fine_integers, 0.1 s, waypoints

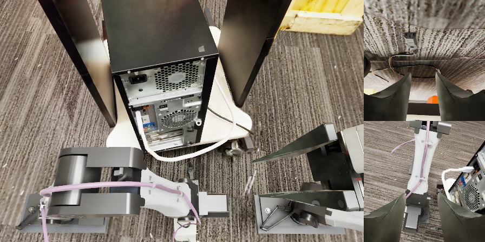R 6 -109 544, -10 99 -14, 98 13 16, 44. L 86 -5 100, 28 -2 -96, -7 100 -4, 34. Camera -75 9 895, 43 0 -90, 0 -100 1
628,-10899,54399,-11314,-14804,-11783,4375,8595,-466,9991,-1087,28535,-409,3390

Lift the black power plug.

-3414,-11542,50432,-9077,-16032,-9450,4448,10816,-2893,6996,-1504,28279,-204,3381
